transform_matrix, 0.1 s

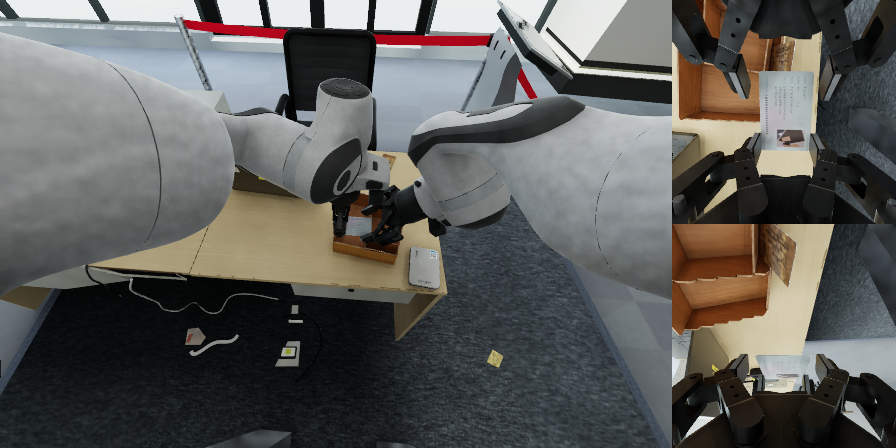R 550 -43 207, 1 70 -71, -100 1 0, 70. L 548 18 215, 1 0 -100, -100 0 -1, 50. Camera 188 1 744, 55 4 -83, 8 -100 0
right matrix: -0.005 -1.000 0.009 0.550 -0.713 0.010 0.701 -0.043 -0.701 -0.003 -0.713 0.207; gripper: 0.070
left matrix: -0.002 -1.000 0.006 0.548 -1.000 0.002 0.003 0.018 -0.003 -0.006 -1.000 0.215; gripper: 0.050

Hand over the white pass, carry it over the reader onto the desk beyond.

right matrix: -0.004 -1.000 0.007 0.549 -0.710 0.008 0.704 -0.042 -0.704 -0.002 -0.710 0.209; gripper: 0.066
left matrix: -0.002 -1.000 0.005 0.548 -1.000 0.002 0.004 0.018 -0.004 -0.005 -1.000 0.215; gripper: 0.026
